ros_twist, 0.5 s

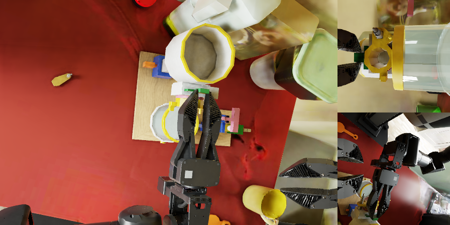R 384 -106 344, -26 63 -73, 87 47 10, 23. L 495 53 252, 98 21 3, -21 98 0, 19. Camera 366 336 868, 12 -35 -93, 28 -89 37

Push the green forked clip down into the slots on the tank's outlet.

right_twist: {linear: {x: 0.000, y: 0.000, z: 0.000}, angular: {x: 0.00, y: 0.00, z: 0.00}}
right_gripper: {position: 0.023}
left_twist: {linear: {x: 0.001, y: 0.001, z: -0.009}, angular: {x: 0.00, y: 0.00, z: 0.00}}
left_gripper: {position: 0.000}
